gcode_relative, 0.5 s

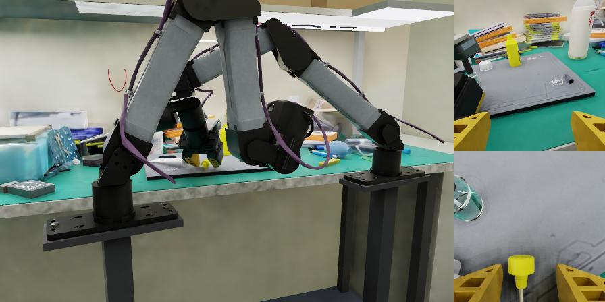R 266 38 28, 40 -39 -83, -67 -75 3, 40. L 121 -46 83, 94 -32 -8, -33 -94 -12, 64. Camera -582 382 238, 89 -42 -19, -43 -90 -1

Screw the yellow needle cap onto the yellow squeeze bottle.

T1 G91 G1 X-0.1 Y0.3 Z-0.3 A0.0 B0.0 C0.0 S40.5
T2 G91 G1 X0.0 Y0.0 Z0.0 A0.0 B0.0 C0.0 S65.3
